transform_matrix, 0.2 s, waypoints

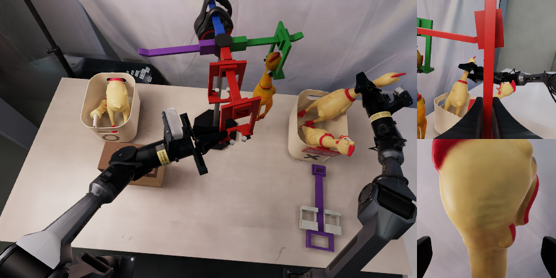R 633 -494 252, 100 8 -3, 4 -77 -64, 99. L 324 -7 391, 40 -91 8, -91 -39 13, 8. Camera 53 10 902, 44 2 -90, 9 -100 2
right matrix: 0.073 0.038 0.997 0.633 -0.639 -0.765 0.076 -0.494 0.766 -0.643 -0.032 0.252; gripper: 0.099
left matrix: 0.089 -0.911 0.403 0.324 0.124 -0.391 -0.912 -0.007 0.988 0.131 0.078 0.391; gripper: 0.008

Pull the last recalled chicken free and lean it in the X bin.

left matrix: 0.069 -0.917 0.393 0.333 0.121 -0.383 -0.916 -0.007 0.990 0.111 0.084 0.386; gripper: 0.000
